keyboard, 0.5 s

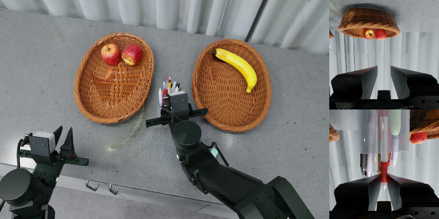R 19 636 342, -24 17 95, -97 -5 -24, 9. L -254 615 227, 14 19 97, -99 1 14, 25. Camera 775, 1 90 43, 100 -1 0

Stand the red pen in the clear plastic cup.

R> f5 x9
